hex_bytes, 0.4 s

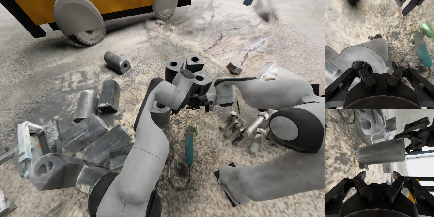R 170 710 446, -95 33 -1, -32 -93 18, 85. L 27 645 363, -23 97 2, 74 19 -65, 76. Camera 911, 0 87 50, 100 1 0

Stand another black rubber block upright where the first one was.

8008008008008008000006D88234848067FB806000
